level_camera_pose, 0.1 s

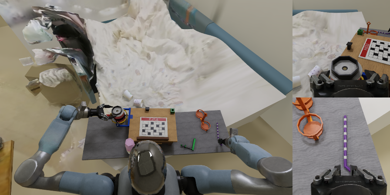R 519 1180 401, 7 93 37, 99 -1 -16, 22. L -244 1009 559, 81 50 30, 36 -3 -93, 84. Camera 1296, -1 83 56, 100 2 0
R630795350507593537599499484022 L439752390581550530536497407084

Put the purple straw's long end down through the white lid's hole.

R630800352507593537599499484022 L434747389582549531536499407085
